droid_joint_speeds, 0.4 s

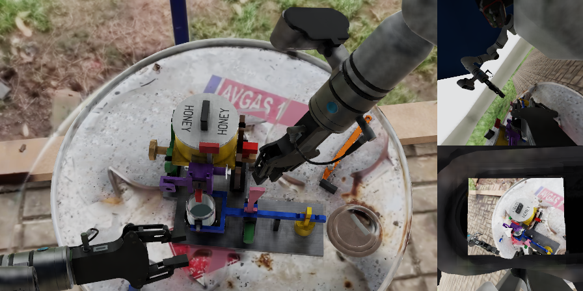R joints 81 75 -113 -61 -73 -96 200, 351 -24 203, -11 44 -89, 43 -79 -44, 19. L joints -7 -64 138 88 3 61 5, 255 96 158, 25 -96 -9, -57 -8 -82, 34. Camera 12 29 846, 51 2 -86, 4 -100 0

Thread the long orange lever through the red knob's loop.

[-1.48, -0.19, 0.88, -0.33, 0.24, 0.08, -1.67, 0.70, -0.75, -0.16, -0.22, -0.93, 0.70, 0.92, 0.70, 0.46]
